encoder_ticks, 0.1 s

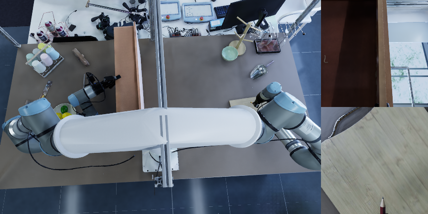R joints 63 -115 98 -49 128 156, 316 -753 72, -1 -1 -100, -86 52 0, 6. L joints -39 -94 -109 -196 -91 -115, 431 227 416, 46 -89 -2, 0 -2 100, 11. Camera -170 -5 1633, 31 -1 -95, -6 -100 0
2766,743,3165,1487,3505,3828,6,1599,982,810,-187,1008,736,11

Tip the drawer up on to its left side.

2766,743,3165,1487,3505,3828,0,1599,983,815,-195,1011,734,0
